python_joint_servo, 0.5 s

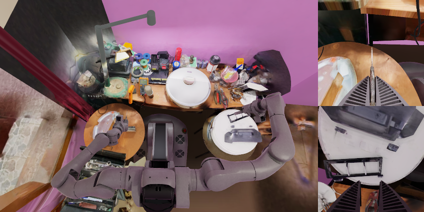R joints 47 -83 -144 -78 -133 55 -55, 437 -576 256, 14 14 -98, -33 94 8, 40. L joints 119 66 -6 -136 -94 37 49, 401 283 112, 55 -3 -84, -4 -100 1, 10. Camera 41 -7 1407, 36 1 -93, 2 -100 -1
right.servo_j([0.822, -1.450, -2.520, -1.366, -2.329, 0.965, -0.968])
right.gripper.move(0.040)
left.servo_j([2.076, 1.154, -0.097, -2.370, -1.635, 0.651, 0.855])
left.gripper.move(0.010)

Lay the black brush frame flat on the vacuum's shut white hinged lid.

right.servo_j([1.028, -1.514, -2.807, -1.416, -2.396, 0.774, -0.899])
right.gripper.move(0.039)
left.servo_j([2.077, 1.155, -0.098, -2.370, -1.636, 0.653, 0.855])
left.gripper.move(0.000)
